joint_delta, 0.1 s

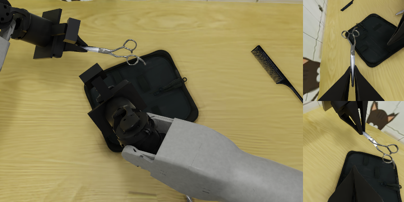R joints -30 -25 71 102 -56 -39 -39, 502 126 77, 62 40 -68, 62 -78 11, 0. L joints 24 35 -28 -78 -7 -5 75, 607 182 83, 4 -71 -71, -97 15 -20, 10. Camera 161 18 1003, 33 1 -94, 3 -100 0

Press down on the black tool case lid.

R564492469537425494424500 L439494515432522621470490
